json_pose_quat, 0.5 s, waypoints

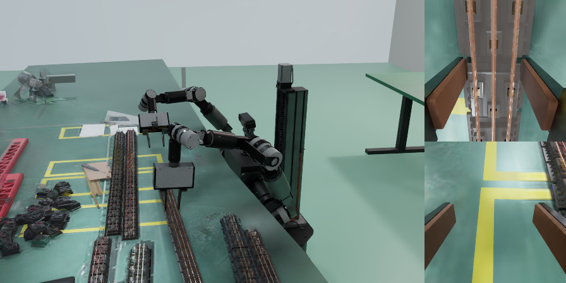R 537 80 81, 1 80 -60, 100 -1 0, 59. L 537 610 34, 6 -5 -100, -100 -1 -6, 39. Base. Camera 718 2123 835, -20 -92 -34, -98 21 0
{"right": {"position": [0.537, 0.080, 0.081], "rotation": [0.314, -0.635, -0.631, -0.318], "gripper": 0.059}, "left": {"position": [0.537, 0.610, 0.034], "rotation": [0.004, -0.710, 0.703, -0.041], "gripper": 0.039}, "base": [0.000, 0.000, 0.000]}

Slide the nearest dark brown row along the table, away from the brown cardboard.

{"right": {"position": [0.537, 0.081, 0.080]}, "left": {"position": [0.538, 0.629, 0.031], "rotation": [0.003, -0.709, 0.704, -0.040], "gripper": 0.000}}
